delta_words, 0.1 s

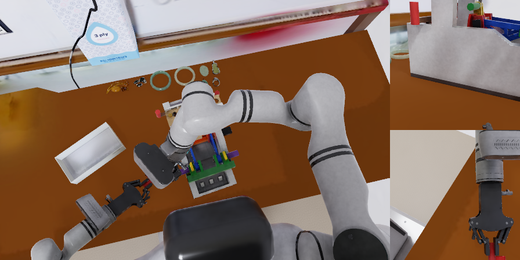R -86 801 95, -29 92 -26, -67 0 74, 24. L -151 961 75, 69 38 62, 67 -3 -74, 14. Camera 975, 0 97 25, 100 0 0

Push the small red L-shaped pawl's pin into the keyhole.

R right 3 up 9 away 3 tipright 1 open 1 L up 6 tipaway 0 close 14
